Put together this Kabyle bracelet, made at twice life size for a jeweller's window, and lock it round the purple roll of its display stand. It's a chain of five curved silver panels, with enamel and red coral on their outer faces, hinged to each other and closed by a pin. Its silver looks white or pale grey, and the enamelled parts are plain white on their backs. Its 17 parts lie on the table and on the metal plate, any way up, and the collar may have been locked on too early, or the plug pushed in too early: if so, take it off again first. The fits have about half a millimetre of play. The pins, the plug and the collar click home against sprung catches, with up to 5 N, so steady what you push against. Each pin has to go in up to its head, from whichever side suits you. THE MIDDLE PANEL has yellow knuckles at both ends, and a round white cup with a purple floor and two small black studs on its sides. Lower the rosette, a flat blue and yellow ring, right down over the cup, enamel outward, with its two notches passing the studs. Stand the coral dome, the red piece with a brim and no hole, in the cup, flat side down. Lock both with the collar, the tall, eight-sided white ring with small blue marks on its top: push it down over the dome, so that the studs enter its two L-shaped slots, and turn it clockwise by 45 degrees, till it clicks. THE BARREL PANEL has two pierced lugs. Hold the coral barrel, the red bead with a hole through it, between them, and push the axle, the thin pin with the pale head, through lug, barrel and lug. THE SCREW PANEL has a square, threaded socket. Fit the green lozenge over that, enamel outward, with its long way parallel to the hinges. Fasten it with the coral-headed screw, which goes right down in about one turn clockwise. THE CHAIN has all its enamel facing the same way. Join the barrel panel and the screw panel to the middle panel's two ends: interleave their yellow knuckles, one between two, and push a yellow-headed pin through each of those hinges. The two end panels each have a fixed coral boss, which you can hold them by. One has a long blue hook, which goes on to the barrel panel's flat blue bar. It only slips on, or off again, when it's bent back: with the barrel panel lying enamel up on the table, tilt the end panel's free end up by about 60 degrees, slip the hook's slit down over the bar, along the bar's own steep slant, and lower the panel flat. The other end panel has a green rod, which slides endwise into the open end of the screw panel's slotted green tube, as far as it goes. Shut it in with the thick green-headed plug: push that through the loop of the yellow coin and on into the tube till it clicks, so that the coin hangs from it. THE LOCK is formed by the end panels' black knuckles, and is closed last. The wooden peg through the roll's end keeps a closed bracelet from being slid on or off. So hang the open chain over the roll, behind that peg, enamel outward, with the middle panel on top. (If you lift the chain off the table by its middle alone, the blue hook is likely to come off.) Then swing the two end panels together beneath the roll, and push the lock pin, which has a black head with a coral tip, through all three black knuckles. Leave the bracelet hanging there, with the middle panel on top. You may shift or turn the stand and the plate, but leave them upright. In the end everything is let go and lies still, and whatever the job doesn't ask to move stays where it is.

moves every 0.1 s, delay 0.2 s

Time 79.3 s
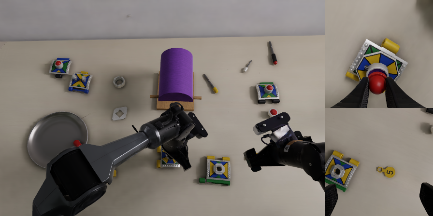C565 R562677304487593535594499535099 L501704309494600497548501412020

hold
L499503501
L500505501
L500507500
L500509500
L500507501
L499505500
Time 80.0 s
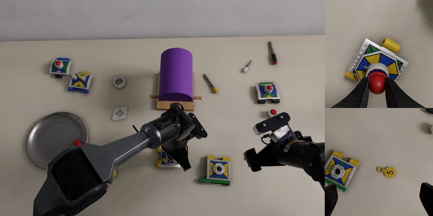C565 R562677304487593535594499535099 L500705308493600497548501412020

L499504500
L499504500
L499504500
L499504500
L499504499
L499503499
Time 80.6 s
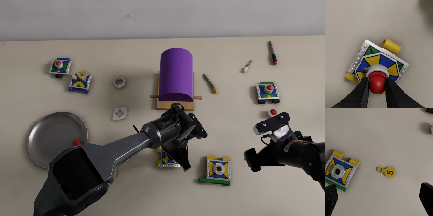C565 R562677304487593535594499535099 L501705309493600497548501412020

hold
hold
L500500500
hold
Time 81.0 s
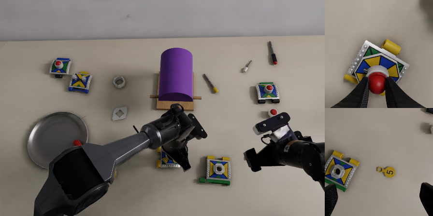C565 R562677304487593535594499535099 L500706309493600497548501412020

hold
hold
L500500500500500500523
L500500500500500500523
L500500500500500500519
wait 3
